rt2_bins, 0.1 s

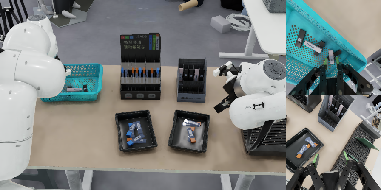R 484 -233 117, 49 18 -85, 59 -79 17, 81. L 657 469 30, 0 0 -100, -72 69 0, 30. Camera -405 53 968, 74 2 -68, 3 -100 0

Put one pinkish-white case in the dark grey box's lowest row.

0 128 128 128 128 128 128 0 128 127 127 128 128 128 163
